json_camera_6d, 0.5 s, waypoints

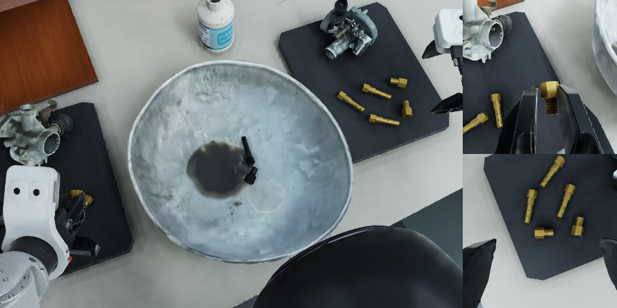R 272 -97 672, -52 33 79, 0 -92 39, 80. L -189 52 603, 9 -46 89, 100 7 -6, 15. Camera 690, 0 -37 -93
{"right": {"position": [0.272, -0.097, 0.672], "rotation": [-0.854, -0.203, -0.479, 0.004, -0.923, 0.385], "gripper": 0.080}, "left": {"position": [-0.189, 0.052, 0.603], "rotation": [0.033, -0.887, -0.461, 0.996, 0.068, -0.061], "gripper": 0.015}}

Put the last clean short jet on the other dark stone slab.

{"right": {"position": [0.272, -0.097, 0.673], "rotation": [-0.855, -0.204, -0.477, 0.004, -0.922, 0.387], "gripper": 0.081}, "left": {"position": [-0.244, 0.105, 0.620], "rotation": [0.048, -0.917, -0.396, 0.996, 0.074, -0.050], "gripper": 0.000}}
